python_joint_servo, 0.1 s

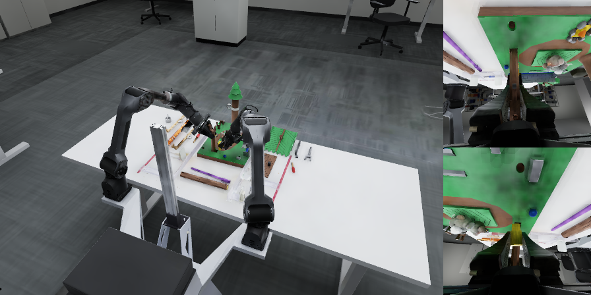R joints 25 127 -92 39 50 87, 392 -2 78, 3 60 -80, -100 -6 -8, 21. L joints -10 119 -82 -61 62 -71, 391 50 121, 0 -76 -65, 100 0 0, 18. Camera -614 -423 926, 72 31 -62, 38 -92 -1
right.servo_j([0.429, 2.220, -1.603, 0.673, 0.877, 1.522])
right.gripper.move(0.021)
left.servo_j([-0.176, 2.069, -1.424, -1.061, 1.084, -1.232])
left.gripper.move(0.018)

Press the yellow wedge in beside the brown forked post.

right.servo_j([0.436, 2.297, -1.702, 0.726, 0.952, 1.573])
right.gripper.move(0.000)
left.gripper.move(0.000)
